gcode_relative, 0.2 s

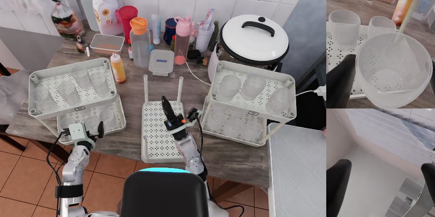R 356 -5 350, 75 45 49, 54 2 -84, 71. L 363 276 146, 94 1 -35, 9 -97 22, 68. Camera -4 6 907, 51 -1 -86, 1 -100 2

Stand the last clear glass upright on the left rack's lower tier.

T1 G91 G1 X0.0 Y0.0 Z0.0 A0.0 B0.0 C0.0 S72.1
T2 G91 G1 X9.2 Y14.8 Z-15.6 A5.5 B2.8 C3.3 S55.2
